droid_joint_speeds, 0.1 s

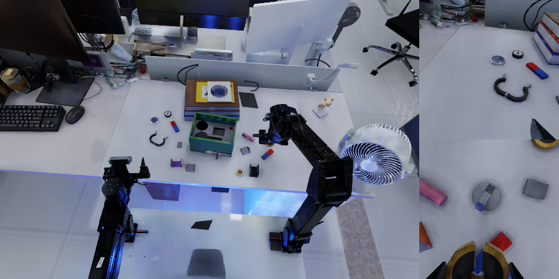R joints 10 98 75 -45 3 10, 386 -241 92, 31 0 -95, 0 -100 0, 46. L joints 4 1 0 -9 0 -2, 243 315 117, 97 6 -23, 8 -100 4, 88. Camera -137 9 932, 52 1 -85, 5 -100 2

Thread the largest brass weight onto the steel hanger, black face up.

[0.00, 0.09, -0.10, 0.17, 0.02, 0.02, 0.60, 0.00, 0.00, 0.00, 0.00, 0.00, 0.00, 0.00]
